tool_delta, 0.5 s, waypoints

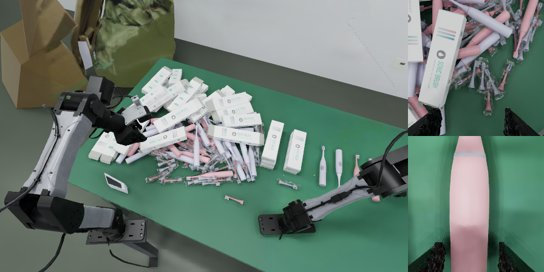R 704 867 327, 5 98 21, 95 1 -31, 43. L -209 611 418, 47 85 23, 45 -1 -89, 50. Camera 884, 0 83 56, 100 0 0

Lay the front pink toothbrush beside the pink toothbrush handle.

R515495441500505500501 L500500500500500500501
